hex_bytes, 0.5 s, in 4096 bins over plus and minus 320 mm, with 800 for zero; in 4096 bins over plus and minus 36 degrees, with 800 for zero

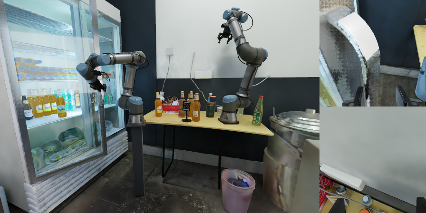R 677 -344 1660, -7 83 55, 100 3 8, 87. L -507 111 1300, 13 57 81, 99 0 -16, 45. Camera 362, 0 20 98, 100 1 0

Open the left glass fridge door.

8008008008008008000136AEA2761B5EA8009767F8
